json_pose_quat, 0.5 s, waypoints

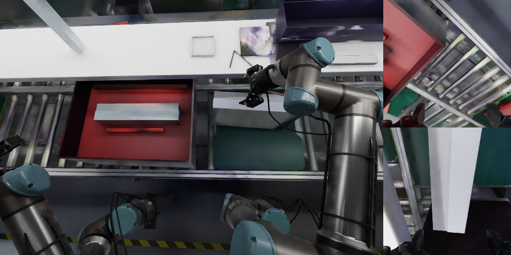R 501 -174 358, 8 48 -88, -100 5 -7, 88. L 249 629 461, 39 34 -86, -66 75 0, 88. Camera 156 -27 1037, 28 7 -96, 2 -100 -7
{"right": {"position": [0.501, -0.174, 0.358], "rotation": [0.203, -0.673, 0.696, 0.146], "gripper": 0.088}, "left": {"position": [0.249, 0.629, 0.461], "rotation": [0.250, -0.343, 0.901, 0.093], "gripper": 0.088}}

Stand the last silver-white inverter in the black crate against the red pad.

{"right": {"position": [0.500, -0.261, 0.323], "rotation": [0.223, -0.665, 0.699, 0.140]}}
